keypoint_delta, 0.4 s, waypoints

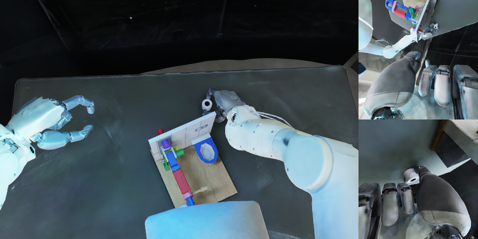R 97 1028 412, -47 87 16, -31 1 -95, 31, tips -43 -76 199, -40 -115 198, -20 -77 98, -1 -80 91, 17 -86 81. L -209 702 248, 72 68 14, 3 -23 97, 26, tips -46 80 195, -44 114 195, -20 75 101, 1 78 94, 18 84 83. Camera 1037, 0 94 33, 100 0 0

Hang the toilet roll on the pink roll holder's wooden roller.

R500492500491500470510499530m500500500r500500500 L500500500500499504500502496t500501500r500500500
